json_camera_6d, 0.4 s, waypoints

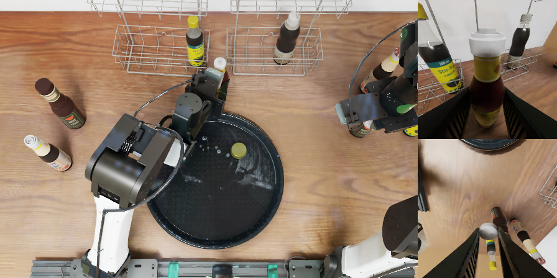R 344 -40 733, 1 32 95, -25 -92 31, 30. L 25 -156 908, 45 -76 48, 89 42 -16, 48. Camera 896, 0 -34 -94
{"right": {"position": [0.344, -0.040, 0.733], "rotation": [-0.967, 0.244, -0.072, -0.254, -0.916, 0.309], "gripper": 0.030}, "left": {"position": [0.025, -0.156, 0.908], "rotation": [0.083, -0.499, -0.863, 0.891, 0.425, -0.160], "gripper": 0.048}}

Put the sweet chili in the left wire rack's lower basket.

{"right": {"position": [0.344, -0.040, 0.733], "rotation": [-0.968, 0.242, -0.070, -0.251, -0.915, 0.316], "gripper": 0.026}, "left": {"position": [0.024, -0.173, 0.852], "rotation": [0.084, -0.493, -0.866, 0.891, 0.426, -0.156], "gripper": 0.003}}
